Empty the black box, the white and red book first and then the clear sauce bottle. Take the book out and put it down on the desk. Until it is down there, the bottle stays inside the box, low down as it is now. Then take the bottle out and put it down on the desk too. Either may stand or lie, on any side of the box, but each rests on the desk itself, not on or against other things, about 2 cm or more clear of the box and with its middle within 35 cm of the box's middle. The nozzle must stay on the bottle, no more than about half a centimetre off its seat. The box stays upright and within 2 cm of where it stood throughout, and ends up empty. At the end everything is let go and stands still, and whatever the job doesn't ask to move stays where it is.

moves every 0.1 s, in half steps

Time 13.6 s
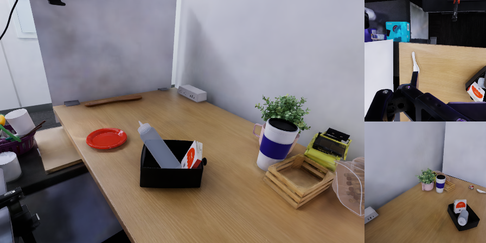C528 R486470299512596473434528570087e384415244

R506512509502496502467
R513524518503494506468
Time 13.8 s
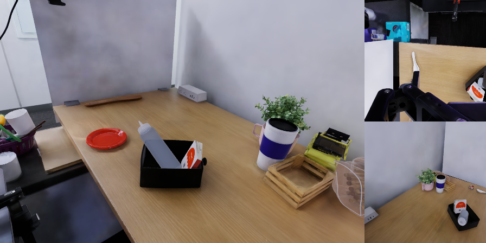C528 R486470300512596473434528570080e385415245

R527556542508486511470
R540582562511478518480
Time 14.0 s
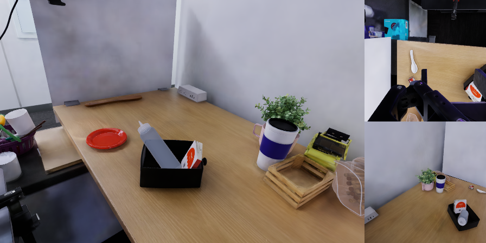C528 R488473302511596475431526568061e387414246

R554610585516470524489
R562628599519466527500
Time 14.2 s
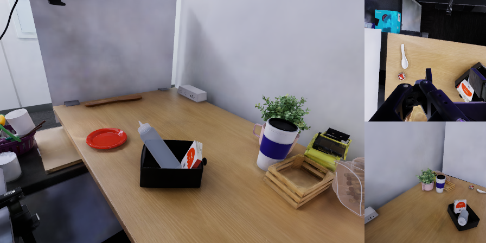C528 R491481308508597479425520563054e392412249

R568636607519464531500
R570638610519464531500
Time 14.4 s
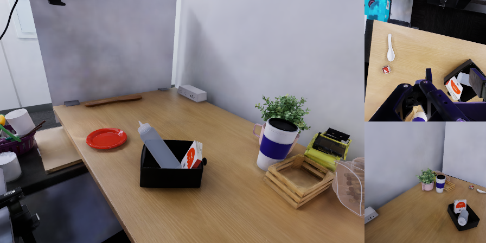C528 R496492315502599484419511557054e400411253

R573636612519462531500
R577632613519462531500
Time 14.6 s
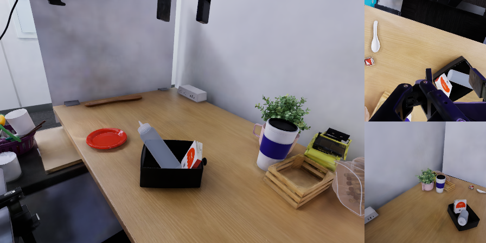C528 R500503322496599489413502550054e409410260

R581628617519462531500
R586628618519462529500
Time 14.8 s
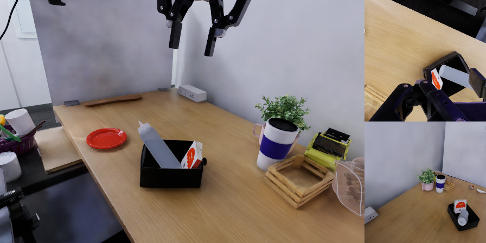C528 R504513330489599493409493541054e418411268

R588630620519462529500
R588632620519462529500
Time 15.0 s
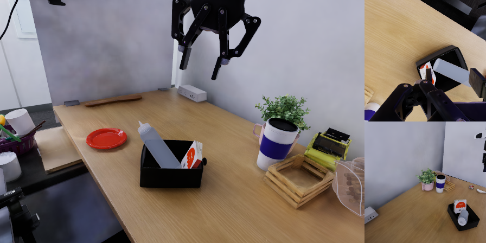C528 R509522338482598496407484532054e428414277

R588636620519462527500
R590638617519462527500
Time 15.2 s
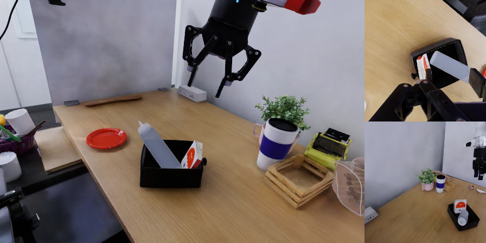C528 R514533345476597498405477523054e438420286

R577642601518468523500
R561644588516472522500
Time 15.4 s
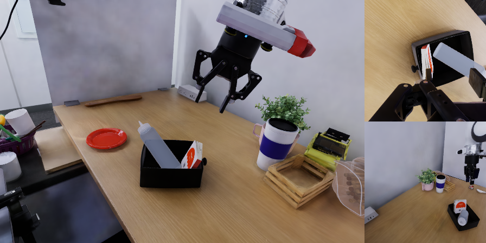C528 R518544352471596500405472514054e447428293

R538626563511480518500
R524604547508488513500
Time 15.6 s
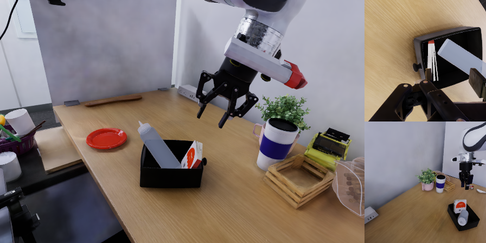C528 R520555355467594500406467509054e453435298

R514574534508494509500
R510550527507496505500
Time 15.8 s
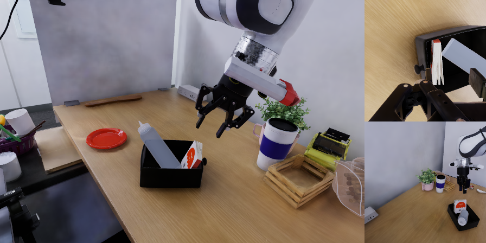C528 R520561357465594499406465508054e456439300

R507532521509498503500
R507520517508498501500
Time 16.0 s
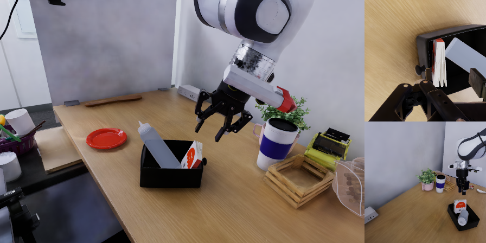C528 R520564357465594499407465507054e457441301

R508510515506500501500
R508504513
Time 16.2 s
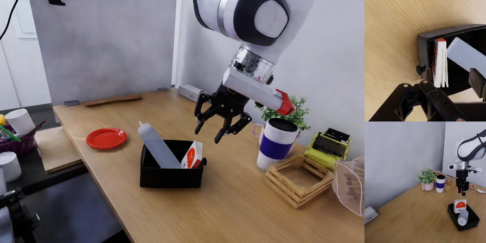C528 R520565357465594500407465507054e458441301

R508500513
R508498513
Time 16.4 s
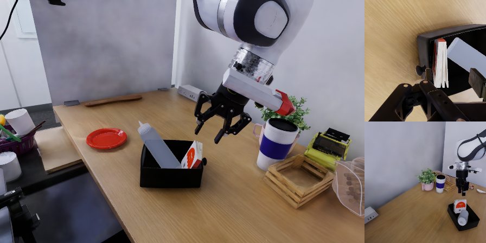C528 R520565358465594500407465507054e458441301

R508498513
R508498509
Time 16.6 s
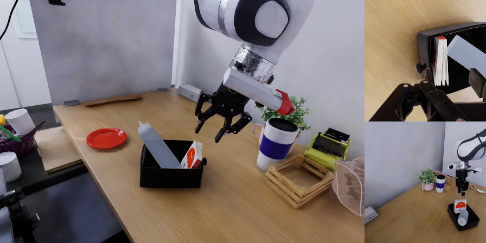C528 R521565358465594501407465506054e458442301

R505500505
hold
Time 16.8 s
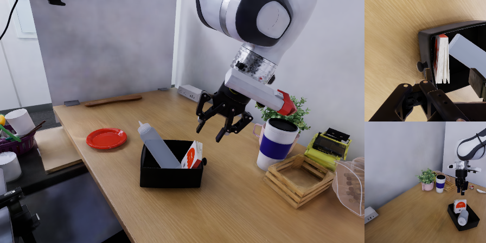C528 R521565359465594502407465506054e458442301

hold
hold
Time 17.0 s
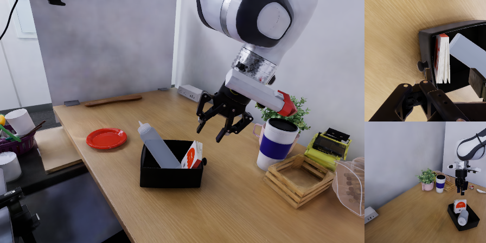C528 R522565359464593502407464506054e459442301

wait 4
R494514499
R488528500
R482552499
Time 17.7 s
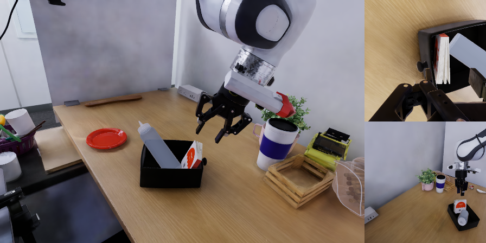C528 R521567359464593502407464506054e459443301

R475570498
R473570496
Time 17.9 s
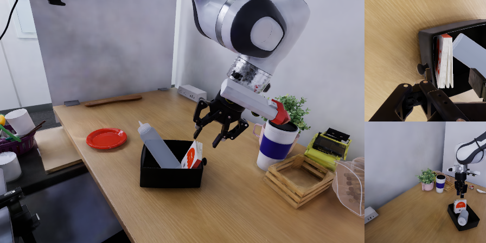C528 R520572360464593502407464506054e460445302

R475562494
R479546495
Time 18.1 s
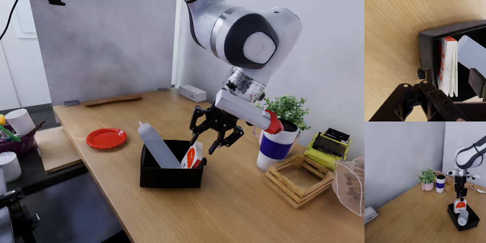C528 R518577359464593502407464506054e461446303

R483530495
R487520496
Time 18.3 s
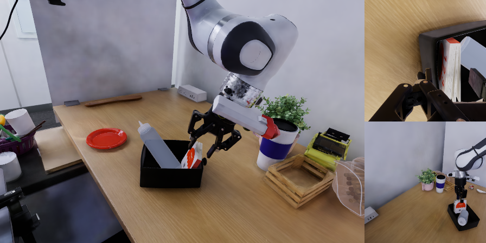C528 R517579359464593502407464506054e461447303

R487514496
R489508496500500498460
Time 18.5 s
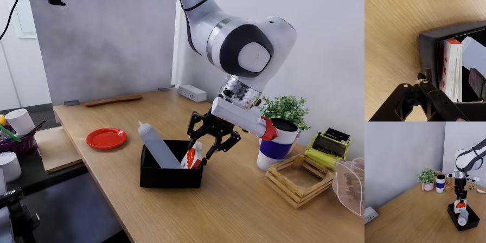C528 R517580359464593502407464506053e461448303

R491504495500500498460
R493500495500500498460
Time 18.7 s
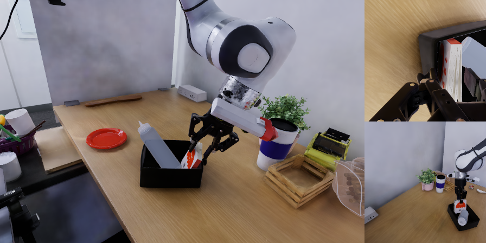C528 R517580359464593502407464506038e461448303

R493500495500500498460
R493500495500500498467
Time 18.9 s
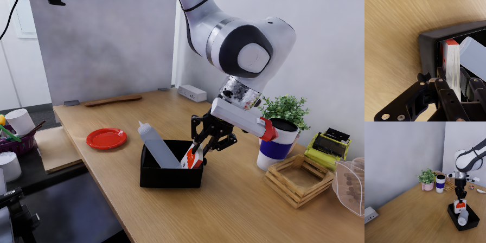C528 R517580359464593502407464506022e461448303

R493500495500500498476
R493500495500500498479
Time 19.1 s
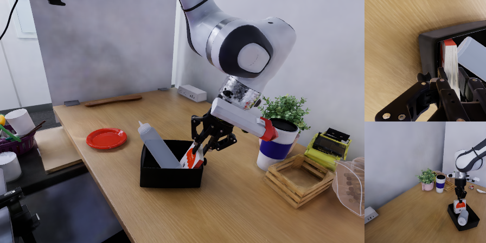C528 R517580359464593502407464506021e461447303

R493500495500500498479
R493500495500500498479
R493500495
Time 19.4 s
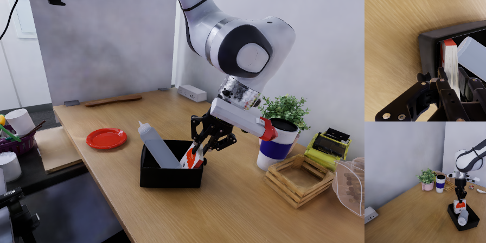C528 R517580359464593502407464506021e461447303

R495500495
R495500495
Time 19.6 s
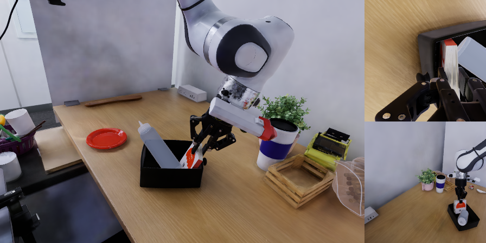C528 R516580359465593502407465506020e461447303

R497500496
R499500496
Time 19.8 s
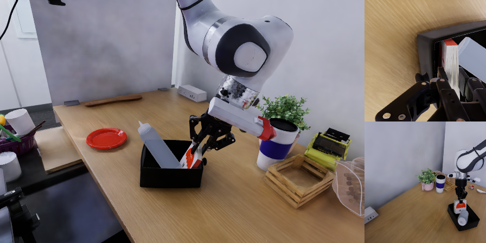C528 R516580359465594502407465506020e460446303

R501500496
R501502496
R501502496
R501500496
R502486498500500498490
R504470499499500494490
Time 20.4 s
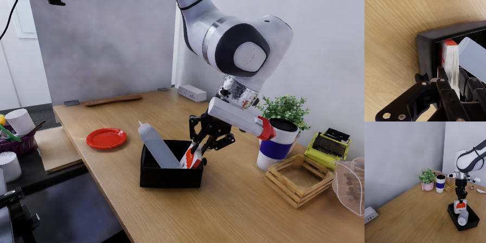C528 R516580359465594502407465506020e460446303

R504442499500500490490
R506414501499500484490
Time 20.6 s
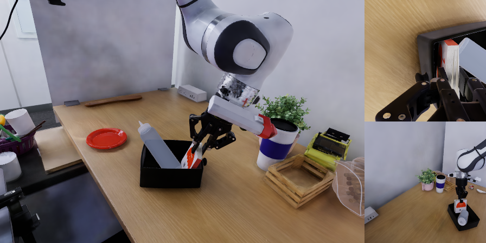C528 R516578359467594502406466506020e459444303

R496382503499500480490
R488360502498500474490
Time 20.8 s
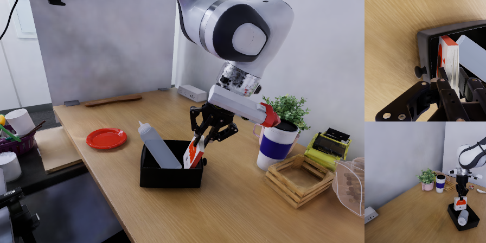C528 R517571360471596503405470505020e455440301

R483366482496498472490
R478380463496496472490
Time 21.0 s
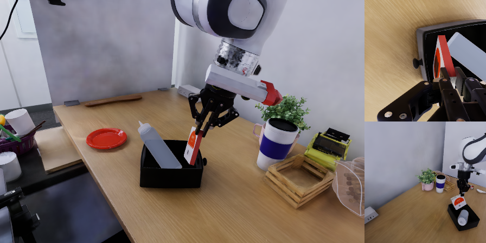C528 R516562359477597502403477504010e450433299

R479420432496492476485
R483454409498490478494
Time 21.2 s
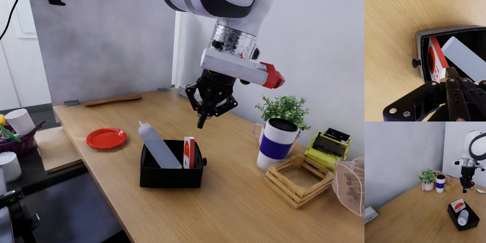C528 R515556355482598501402482502000e445428295

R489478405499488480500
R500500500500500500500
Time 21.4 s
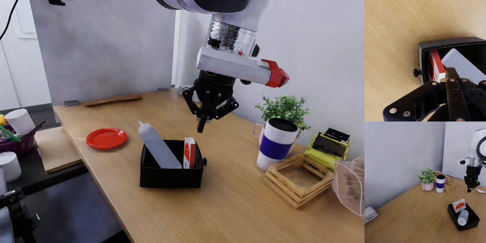C528 R514556348486599501401486500000e442425292

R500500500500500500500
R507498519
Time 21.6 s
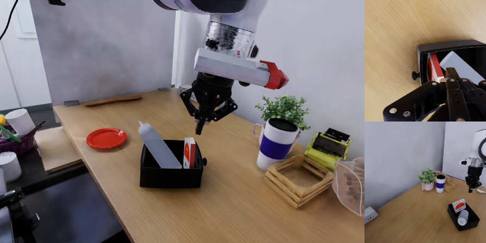C528 R513556348486599501401486500000e442424291

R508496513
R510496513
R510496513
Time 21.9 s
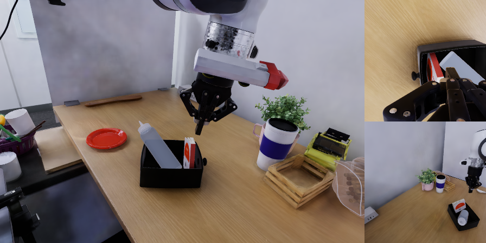C528 R513556348485599501401485500000e442424291

R509496531493500497540
R508498547485498494540
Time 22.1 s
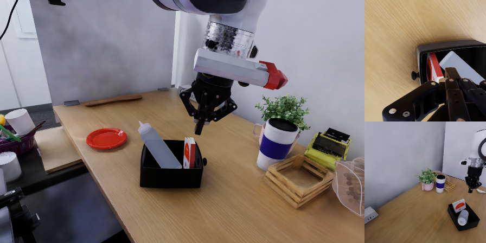C528 R513556349486599500401486500006e442424292

R506502586468494487540
R503504619452490481540
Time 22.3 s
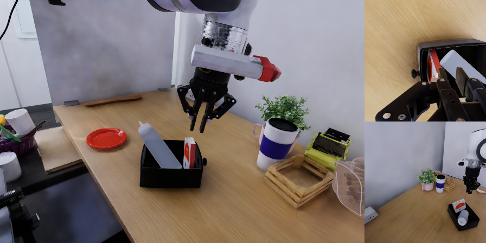C528 R512556353489599493401489498024e442426295

R505508631448490478535
R510514628450492478526
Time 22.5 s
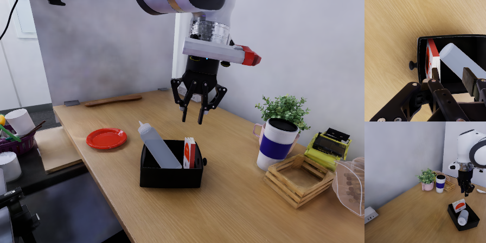C528 R510556362494598481400493495042e441430302

R522526590460496480517
R535536555469500485508
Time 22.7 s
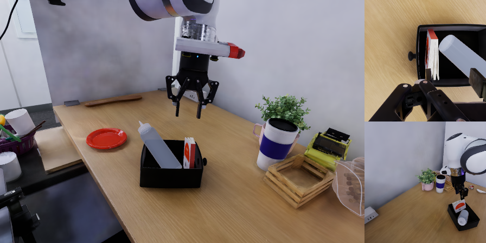C528 R508558370498596473400496493055e441435309

R540536522478502489500
R539528506485504492500
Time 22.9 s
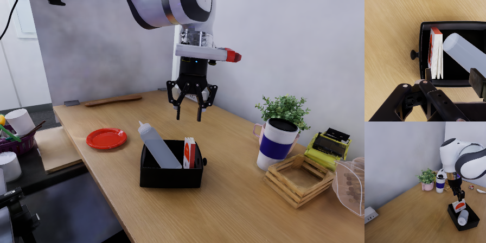C528 R510562371500595468400497493055e442439312

R533514501491504493500
R525500504493504493500
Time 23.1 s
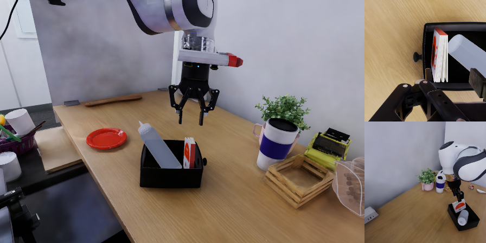C528 R511564370500594467400498493055e443440313

R519492507495504495500
R516490510495504495500
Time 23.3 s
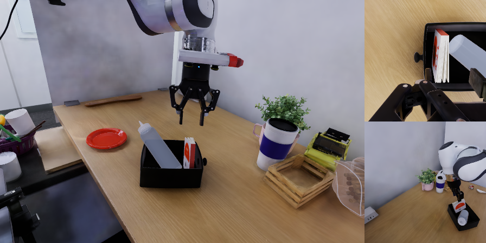C528 R511564370500594467400498493055e443441313

R515490508495504495500
R513492506495504495500
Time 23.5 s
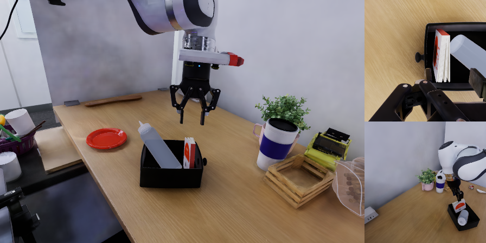C528 R512563370501594467400499494055e444441314

R511494506495502495500
R507498507
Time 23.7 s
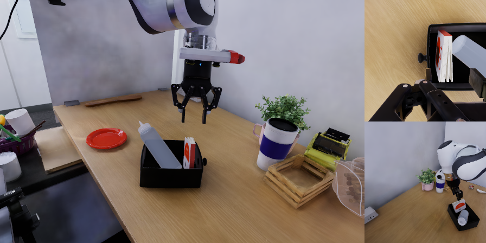C528 R513562371502594466400500494055e444441314

R503502506
R499502504
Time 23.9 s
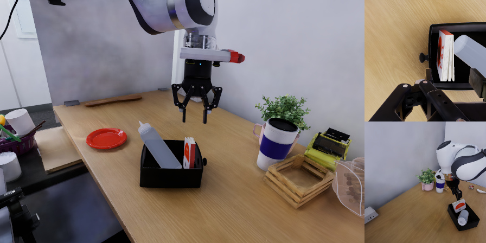C528 R513562371502594465400501494055e444442314

hold
hold
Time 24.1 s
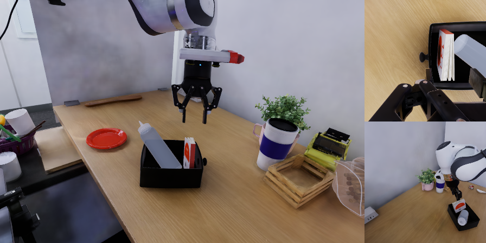C528 R513563371503594465400501494055e444442315

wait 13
R496508490
R495520485
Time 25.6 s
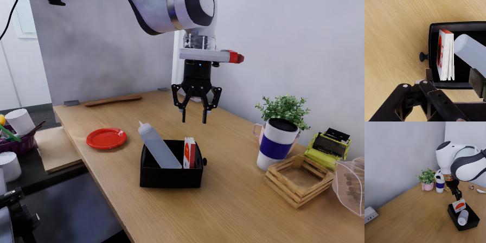C528 R513563371502593465400500494055e444442315

R493544471
R492564463502500502500
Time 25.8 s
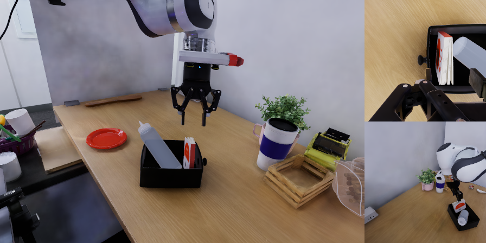C528 R513565369502593464400500494055e444442314

R494572464
R497572470
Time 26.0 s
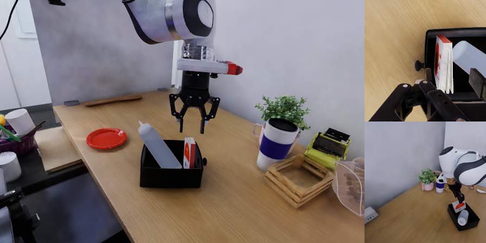C528 R512569366501593464400499495055e445442314

R501564480
R502556488
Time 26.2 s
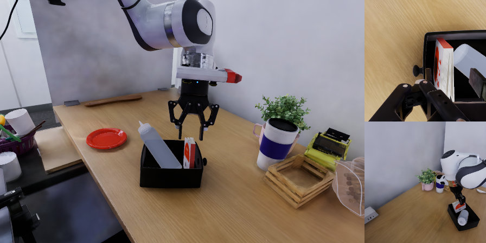C528 R511573364501593464400499495055e445443314

R505546493
R506540497
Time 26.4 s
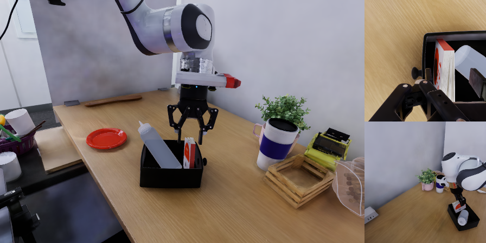C528 R511575363501593464400499495055e446444315

R506530501
R507524503
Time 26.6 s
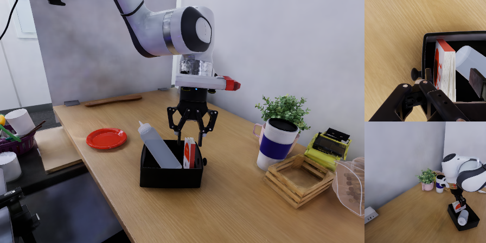C528 R511576363501593464400499495055e446444315

R507520503
R507518503
